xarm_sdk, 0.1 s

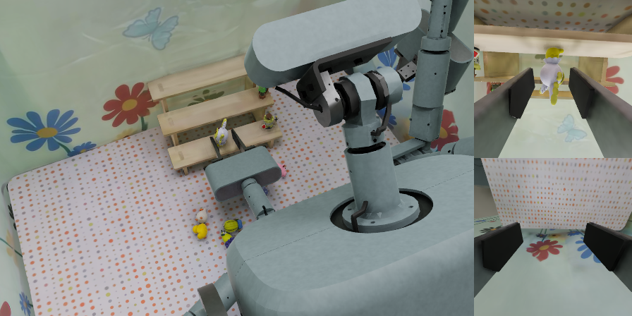R 400 -407 250, -3 -2 -100, 100 5 -4, 88. L 541 -11 97, 95 -2 -31, 0 100 -5, 48. Camera -35 187 1004, 48 -20 -85, -37 -93 0
right.set_servo_cartesian([400.0, -407.1, 250.3, -178.0, 0.9, 93.1])
right.set_gripper_position(845)
left.set_servo_cartesian([541.2, -11.3, 96.5, -170.8, 71.8, -171.5])
left.set_gripper_position(468)

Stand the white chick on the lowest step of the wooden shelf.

right.set_servo_cartesian([400.0, -407.1, 250.3, -178.0, 0.8, 93.2])
left.set_servo_cartesian([524.3, -11.0, 111.7, -171.5, 71.7, -172.2])
left.set_gripper_position(462)
